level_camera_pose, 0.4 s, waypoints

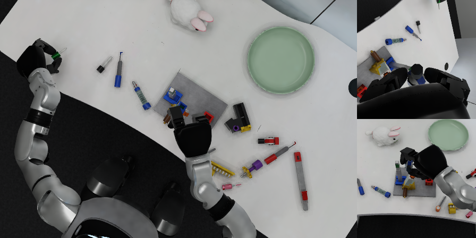R -11 1169 92, -41 69 59, -25 -71 65, 25, tips -10 58 134, -11 92 132, -47 33 64. L -351 1321 274, 42 87 26, -53 0 85, 13, tips 3 71 122, 6 92 129, 44 39 55. Camera 1392, 0 100 7, 100 0 0
R497792273459569559475429565025t500500500i500500500m500500500 L412830319542587526447500585013t500500500i500500500m500500500

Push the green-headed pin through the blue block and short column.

R496789277489555583445427541000 L412830319542587526447500585000
